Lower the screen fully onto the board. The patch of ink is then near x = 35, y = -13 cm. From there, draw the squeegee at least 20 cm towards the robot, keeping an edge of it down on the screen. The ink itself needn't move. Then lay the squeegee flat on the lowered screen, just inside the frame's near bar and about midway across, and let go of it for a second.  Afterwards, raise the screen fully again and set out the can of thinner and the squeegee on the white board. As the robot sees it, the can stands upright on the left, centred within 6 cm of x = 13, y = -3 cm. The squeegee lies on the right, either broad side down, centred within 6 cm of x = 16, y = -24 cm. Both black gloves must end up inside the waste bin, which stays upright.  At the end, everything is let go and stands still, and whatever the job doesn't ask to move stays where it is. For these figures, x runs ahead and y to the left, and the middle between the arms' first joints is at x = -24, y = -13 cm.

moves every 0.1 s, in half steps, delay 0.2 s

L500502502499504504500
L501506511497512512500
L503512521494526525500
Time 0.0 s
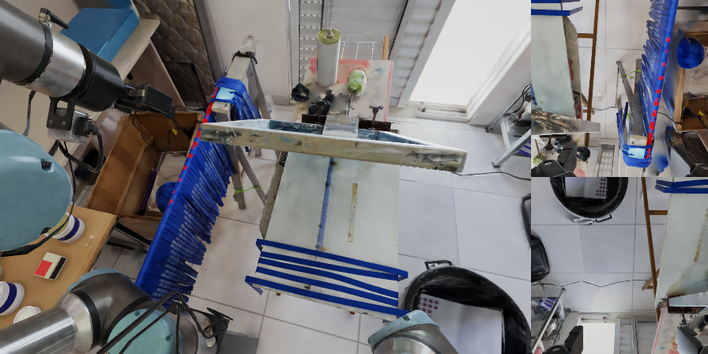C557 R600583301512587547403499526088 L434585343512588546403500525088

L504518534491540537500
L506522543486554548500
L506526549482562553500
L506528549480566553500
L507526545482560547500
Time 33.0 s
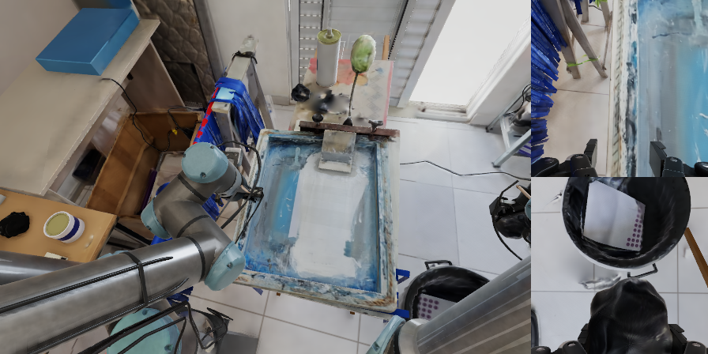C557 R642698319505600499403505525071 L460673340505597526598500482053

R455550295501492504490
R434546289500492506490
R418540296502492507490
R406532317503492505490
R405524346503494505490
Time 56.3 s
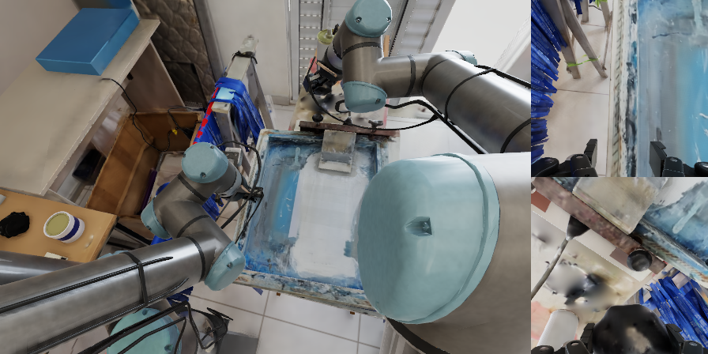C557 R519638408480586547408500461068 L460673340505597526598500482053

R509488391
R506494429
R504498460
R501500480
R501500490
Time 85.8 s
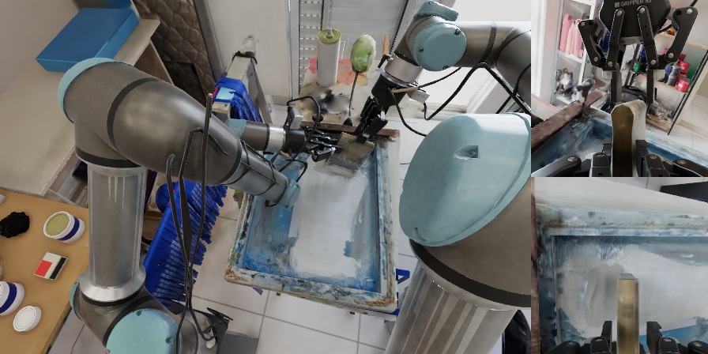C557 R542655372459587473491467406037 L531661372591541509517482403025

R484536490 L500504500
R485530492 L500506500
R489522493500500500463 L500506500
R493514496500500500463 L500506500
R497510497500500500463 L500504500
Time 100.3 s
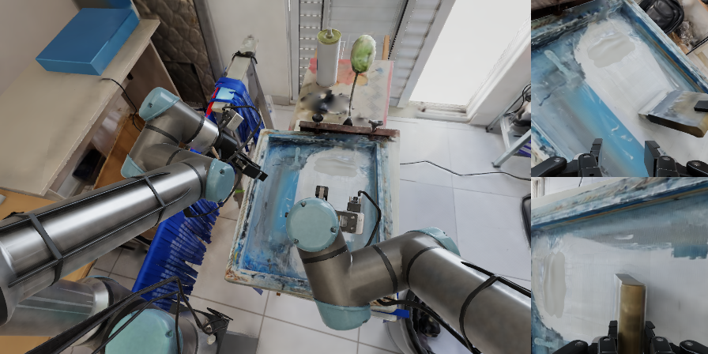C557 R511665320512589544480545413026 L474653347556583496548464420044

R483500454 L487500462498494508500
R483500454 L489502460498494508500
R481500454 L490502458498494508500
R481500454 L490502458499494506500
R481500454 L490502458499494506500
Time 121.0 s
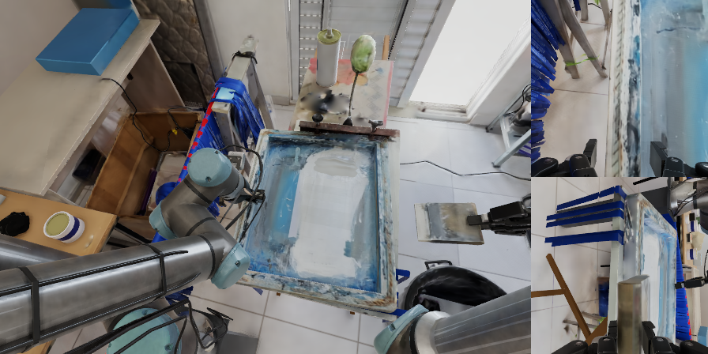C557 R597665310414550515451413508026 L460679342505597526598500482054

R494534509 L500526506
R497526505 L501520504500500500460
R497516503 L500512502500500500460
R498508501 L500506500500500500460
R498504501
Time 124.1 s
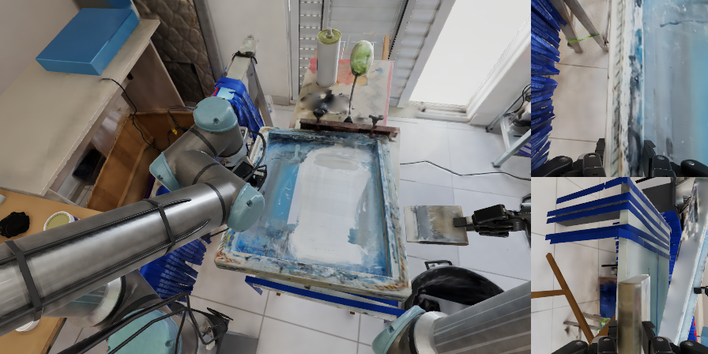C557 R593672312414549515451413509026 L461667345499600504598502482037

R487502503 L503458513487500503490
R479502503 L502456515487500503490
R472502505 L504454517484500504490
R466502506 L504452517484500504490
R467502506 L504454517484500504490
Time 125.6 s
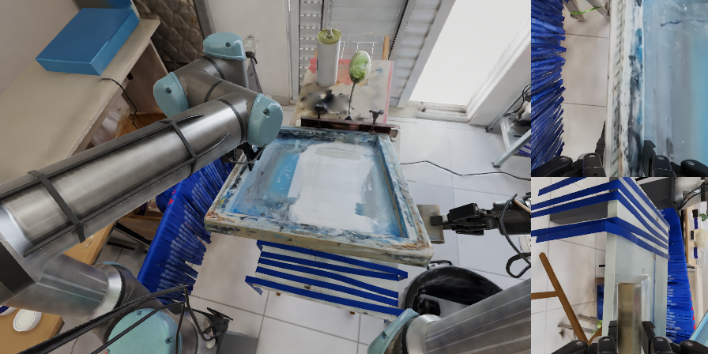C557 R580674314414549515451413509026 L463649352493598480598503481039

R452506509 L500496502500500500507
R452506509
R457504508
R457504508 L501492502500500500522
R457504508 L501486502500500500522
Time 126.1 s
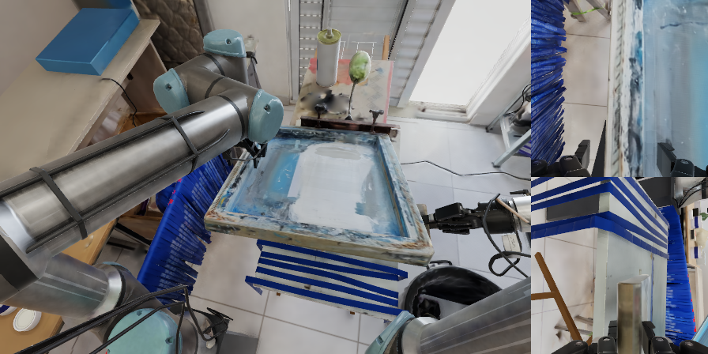C557 R573675316414549515451413509026 L463648352493598480598504481066

R455504507 L501480502500500500522
R454504509 L501476504500500500522
R459502508 L501478504500500500508
R459504508 L501476504
R459504508 L501474504
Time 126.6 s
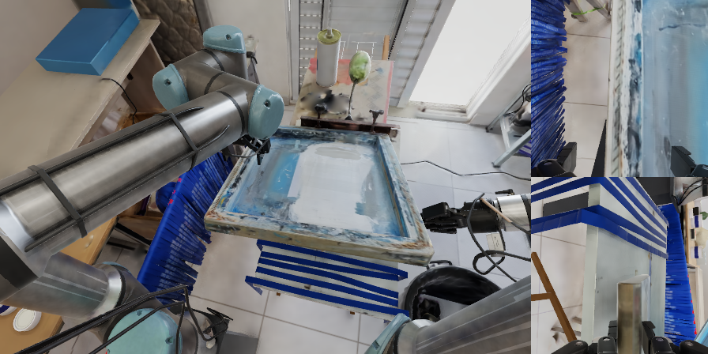C557 R566675317414549515451413509026 L463646353492598480598504481088

R457506508 L503472505
R454506509 L503472505
R461504507 L501476504
R463508507 L503472505
R463514507 L502468507
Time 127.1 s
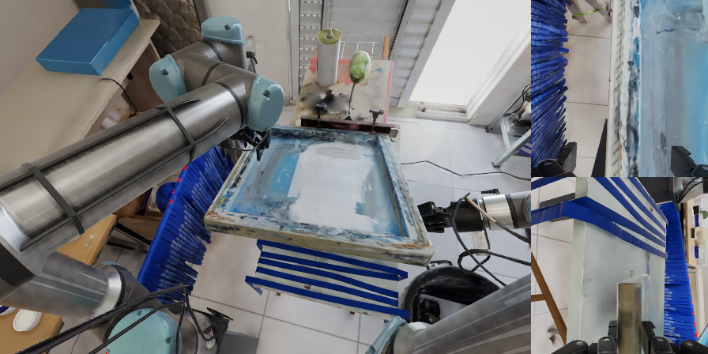C557 R560676318414549515451413509026 L463643353492598480598504481088

R465516508 L502464507
R474518506500500500521 L501472504
R483518504500500500521 L501480502
R489516501500500500521 L500488502
R496514501500500500521 L500494500
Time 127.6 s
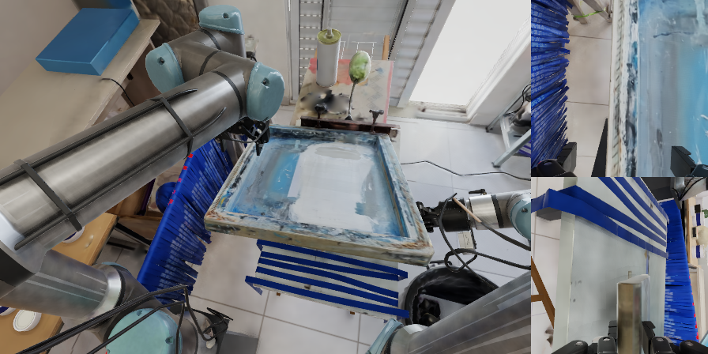C557 R554678319414550515451413509026 L464638354492598480598504481088

R498514500500500500519 L500496500
R500514500
R513510497
R524508496
R537504493
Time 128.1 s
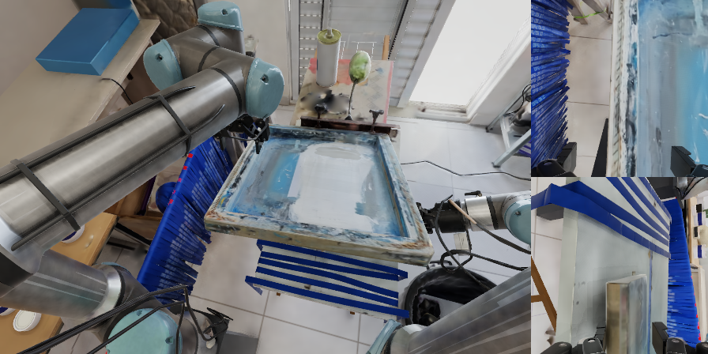C557 R554680319414550515451413509047 L464637354492598480598504481088

R545502493
R550500492
R551500492
R541500494
R538492495500500500515
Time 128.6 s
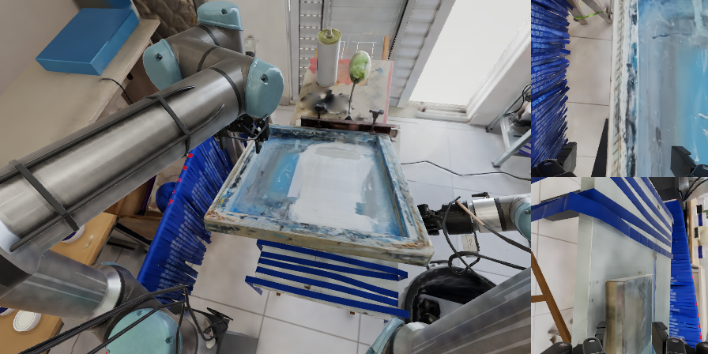C557 R558681318414550515451413509046 L464637354493598480598504481088

R535482499498500501515
R535474499497500503515
R535468501497500505515
R537464501497502505507
R535464501497502505500
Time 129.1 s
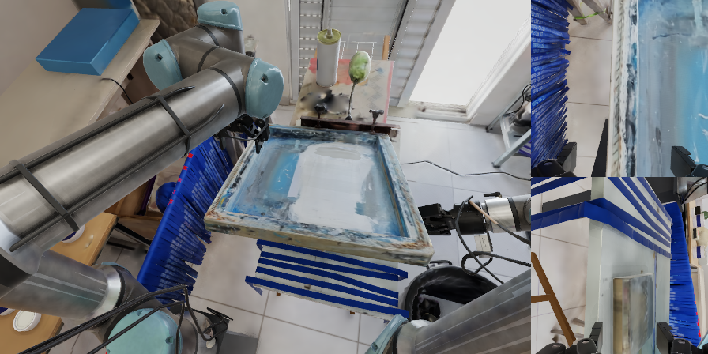C557 R564679317414549514452413509058 L464637354493598480598504481088

R529462507495502511500
R521460514492504516500
R515458520488506522500
R511462521486506523500
R508462525485506527500
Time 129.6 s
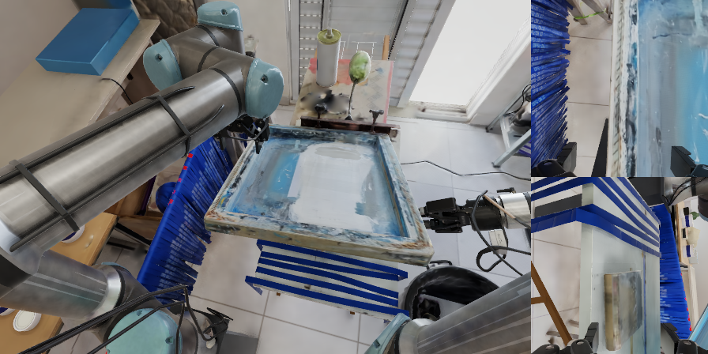C557 R568674318412545514456411512061 L464637354493598480598504481088

R506462526482506529500
R505460528482506530500
R502464525485506527500
R501464527485506527500
R501464527485506527500
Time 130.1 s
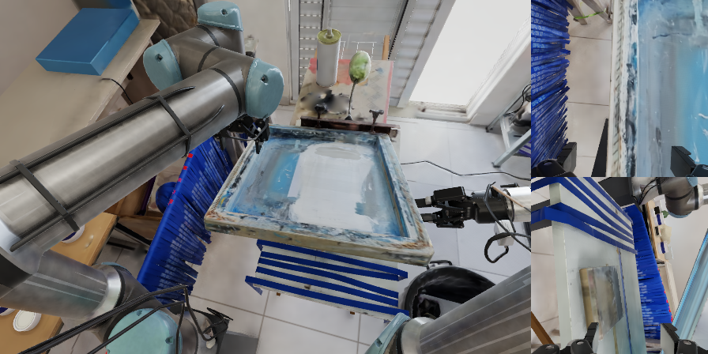C557 R569668322407533513470407521061 L464637354493598480598504481088

R501464527485506527500
R501466527485506525500
R502468525485506525500
R502470523486506523500
R503472521488504522500
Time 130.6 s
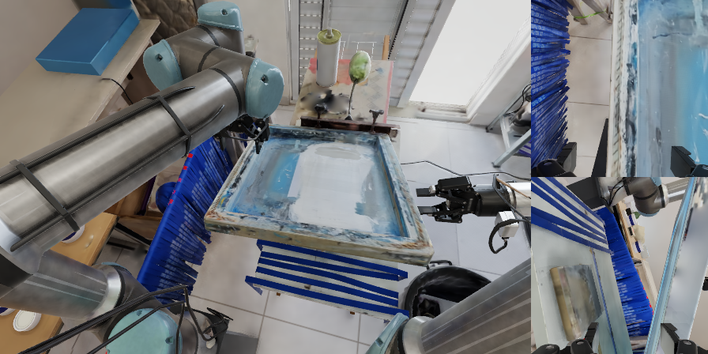C557 R569662325403521514484406529061 L464637354492598480598504481088

R501474519489504520500
R502476517489504518500
R502478517490504516500
R501482513493504513500
R501484513493502511500
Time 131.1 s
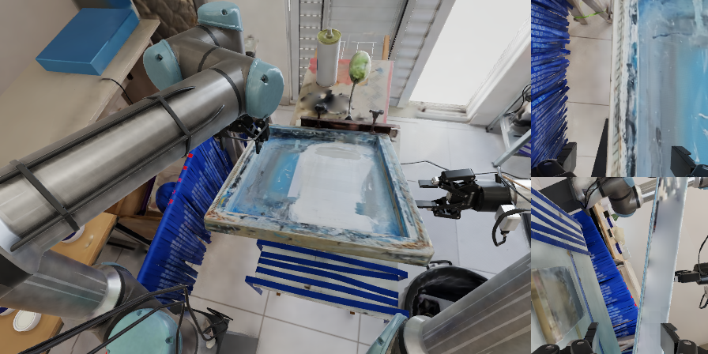C557 R569658328402511516495407536061 L464637354492598480598504481088

R501486511495502511500
R501488511496502509500
R501488511496502509500
R502490509496502509500
R502490509496502507500
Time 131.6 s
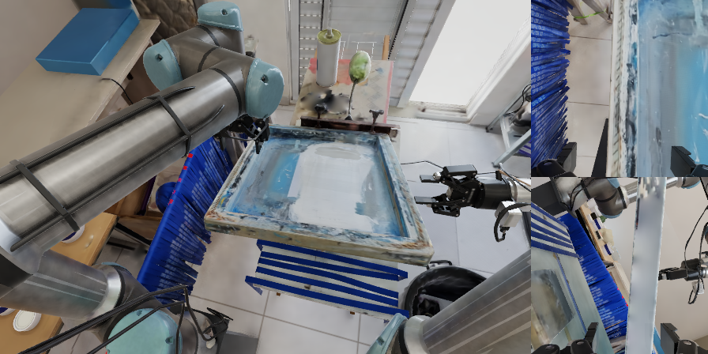C557 R569655330402506517501408539061 L464637354492598480598504481088

R500492508496502507500
R500492506496502507500
R500492506497502505500
R500494506497500505500
R500494506497500505500
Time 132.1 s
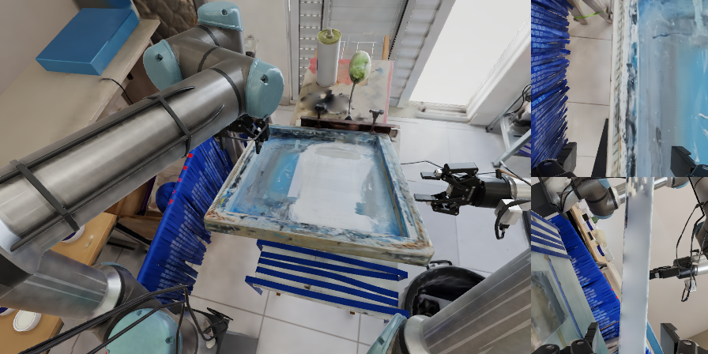C557 R569654331402502518506409541061 L464637354492598480598504481088

R500494506497500505500
R500494506497502505500
R500494506497502505500
R502494507497502505500
R502494507497502505500
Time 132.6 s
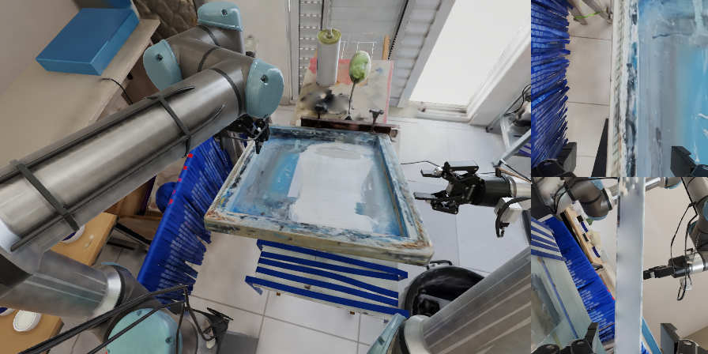C557 R569653332402500518508410543061 L464637354492598480598504481088

R503494505497500505500
R501494504
R501496502
hold
hold
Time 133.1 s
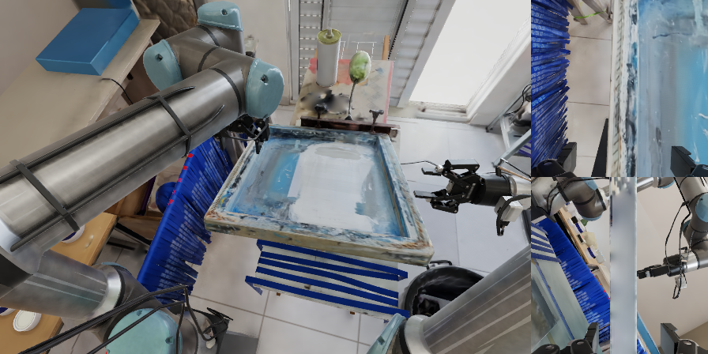C557 R570652333402497519511411544061 L464637354492598480598504481088

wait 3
L504500507500500498500
L520502528504502493500
L544506561509504488500
L571510603516508479500
L599512645523512473500
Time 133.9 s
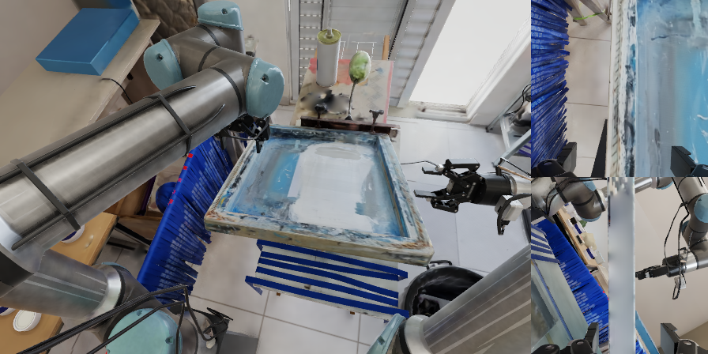C557 R570652333402497519511411544061 L465637355493598481598503481088

L624516686530516464500
L644520722537520458500
L615516680531516467500
L624518701536518464500
L630520721540520463500
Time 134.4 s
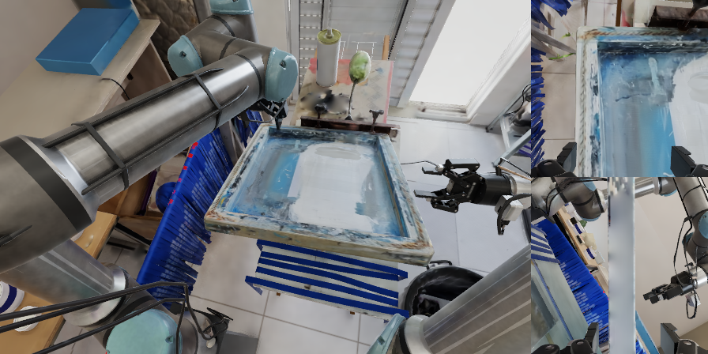C557 R570652333402497519511411544061 L480639378507599493596491474088

L603516679535518470500
L613520704542520465500
L619524722549524463500
L625528748557528461500
L598522698547522469500
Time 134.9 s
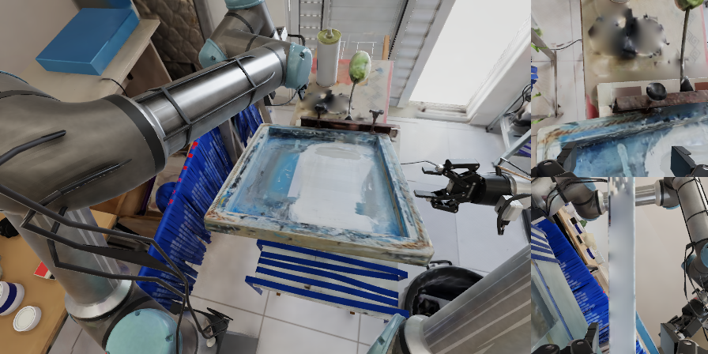C557 R570652333402497519511411544061 L498642408526596511590480462088

L593526701553524470500
L584528699557526469500
L581532702566528469500
L574536698569528470500
L559538682571526473500
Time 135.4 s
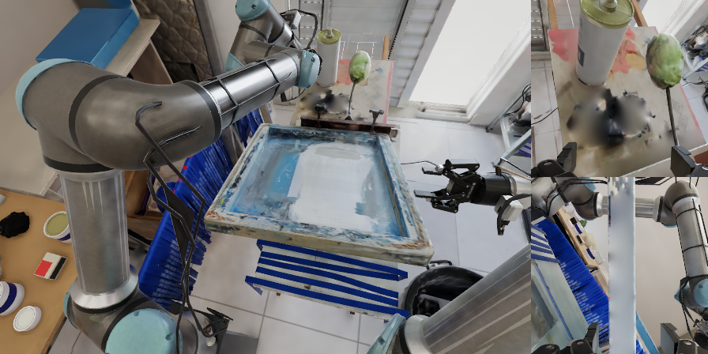C557 R570652333402497519511411544061 L514645440545584531580478445088

L545540658567524478500
L531538630561522480500
L521536602553518485500
L511532577544514489500
L505526553533510492500
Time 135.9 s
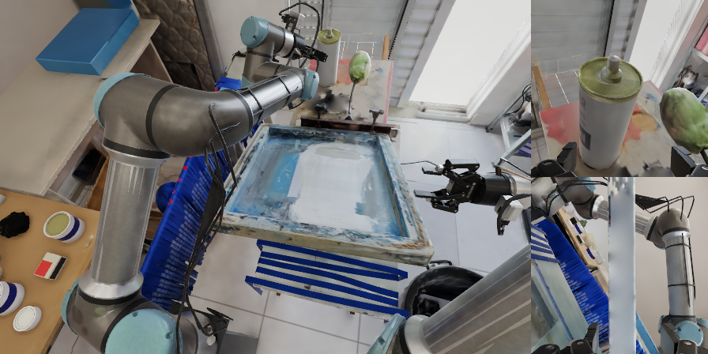C557 R570652333402497519511411544061 L523650467561562550569490428088

L502518532520506495500
L500512516511504497500
L500508508
L499506504
L498504501
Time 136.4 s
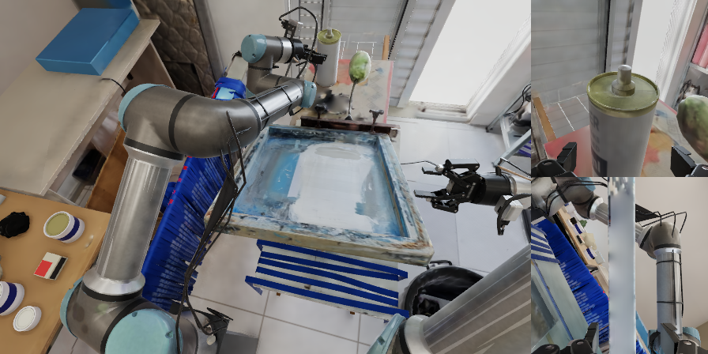C557 R570652333402497519511411544061 L525653474566550556565499424088

L498504501
hold
hold
hold
hold
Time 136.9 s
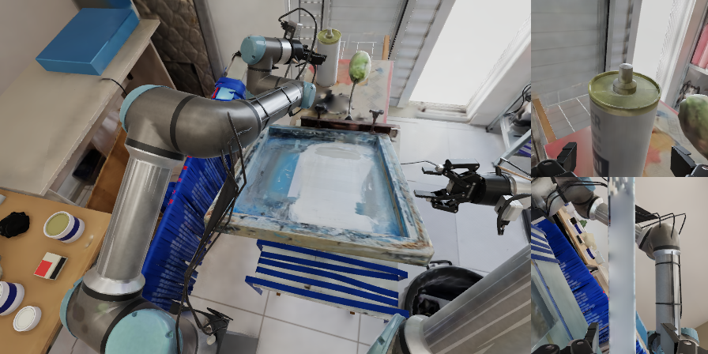C557 R570652333402497519511411544061 L524654475566550556565500424088

hold
L511502507
L519504515
L528508521
L526508519
L530508522
L531508524
L528506521
L530504522
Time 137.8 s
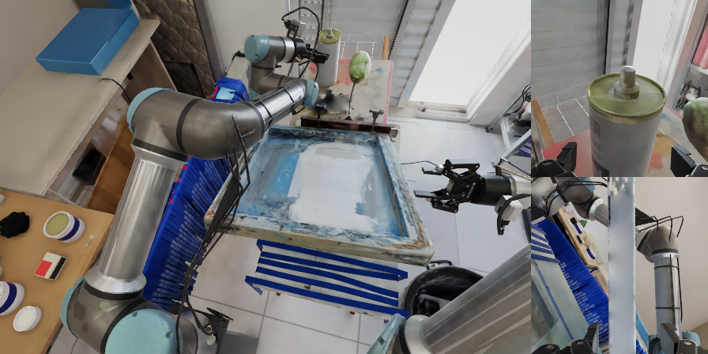C557 R570652333402497519511411544061 L527655478566550556565499424088

L531504522
L533502523
L535502525
L535502525
L534502527
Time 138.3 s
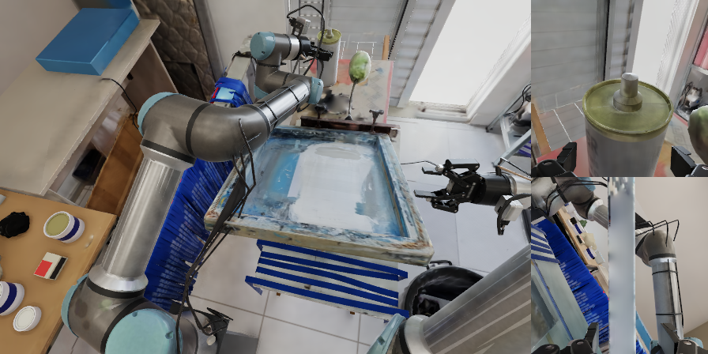C557 R570652333402497519511411544061 L532655481566550556565499424088

L528502519
L526502519
L526502519
L523502516
L517502513500500500460
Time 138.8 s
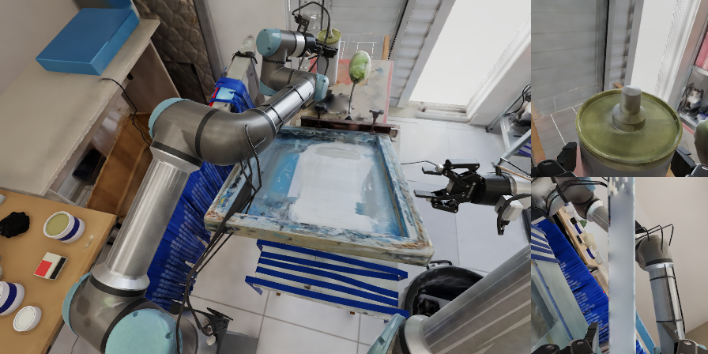C557 R570652333402497519511411544061 L536655485566550556565499424088

L513500507500500502460
L507500504500500502460
L506500501
L504502499500500500460
L502502499502500500460
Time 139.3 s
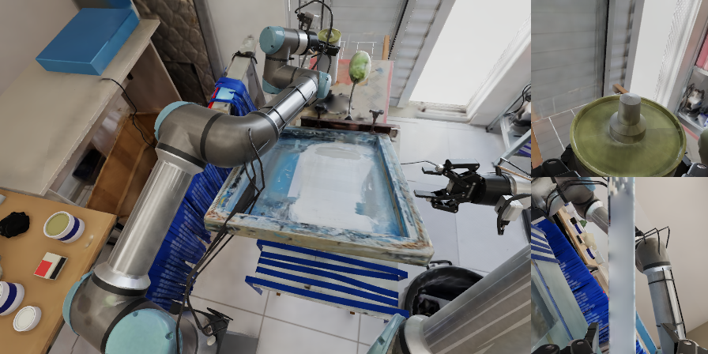C557 R570652333402497519511411544061 L538655487566550556565499424084

L502502499500500500460
hold
hold
hold
hold
